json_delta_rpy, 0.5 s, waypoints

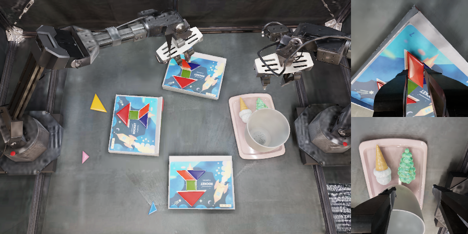R 127 -281 143, -2 -2 -100, 9 -100 2, 45. L 271 -22 46, 7 -12 -99, 51 -85 13, 20. Camera -279 25 918, 37 -1 -93, -3 -100 0

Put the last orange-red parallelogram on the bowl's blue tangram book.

{"right": {"position": {"x": 0.0, "y": 0.0, "z": -0.2}, "rotation": {"roll": -0.1, "pitch": 0.1, "yaw": 0.0}}, "left": {"position": {"x": -0.4, "y": 1.8, "z": -4.5}, "rotation": {"roll": 0.5, "pitch": 0.2, "yaw": 0.0}, "grip": 0.12}}
